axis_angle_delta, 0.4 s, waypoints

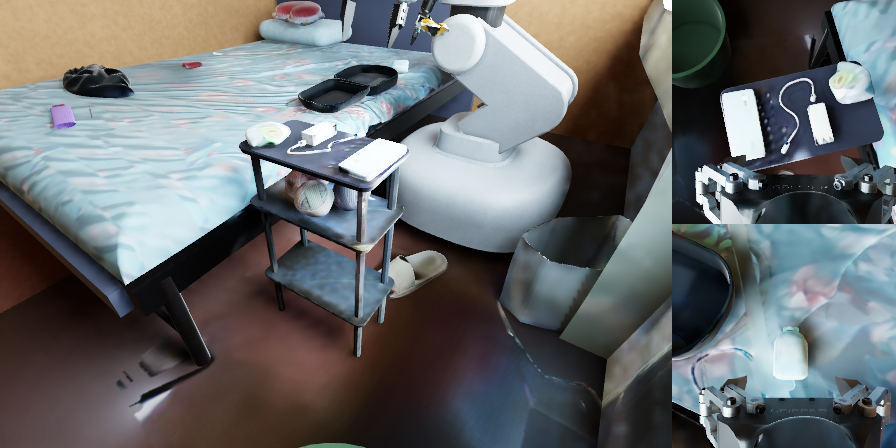R 354 -353 123, 31 14 -94, 40 -91 -1, 95. L -11 607 294, 6 27 -96, 98 -22 0, 103. Camera -347 1148 407, 47 -63 -61, -81 -59 -2

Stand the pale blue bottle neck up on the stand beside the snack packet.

right position: 3.6 1.4 -8.7; rotation: -0.41 0.91 -0.10 9.8; gripper: 9.2
left position: 0.0 0.0 0.0; rotation: 0.70 -0.71 -0.03 0.1; gripper: 10.3
